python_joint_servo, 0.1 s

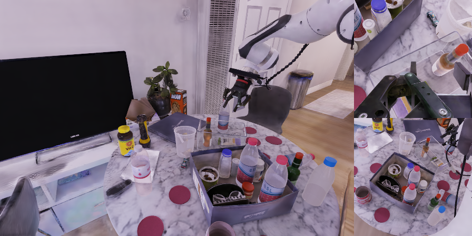R joints -15 41 -14 -82 48 100 41, 658 -140 241, 6 65 -76, 100 1 9, 56. Camera 280 617 600, 63 -63 -46, -71 -70 -2
arm.servo_j([-0.255, 0.716, -0.248, -1.436, 0.838, 1.750, 0.723])
arm.gripper.move(0.056)

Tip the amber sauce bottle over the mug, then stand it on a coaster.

arm.servo_j([-0.290, 0.904, -0.215, -1.218, 0.968, 1.781, 0.959])
